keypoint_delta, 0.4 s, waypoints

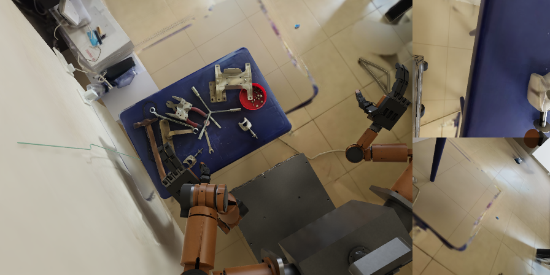R 742 1372 363, -35 63 69, -88 4 -48, 150, tips -94 -46 167, -184 -207 115, -160 -231 112, -37 -91 43, -19 -109 35. L -81 1401 23, 15 87 48, -97 4 23, 151, tips -94 46 167, -184 208 114, -160 232 111, -37 91 42, -18 109 35. Camera 1474, 0 99 10, 100 0 0

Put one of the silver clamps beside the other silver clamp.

Ri501501501m500500500r500500500l500500500 L504500505515502488477506500t500505498i516487517m516486517r500500500l500500499
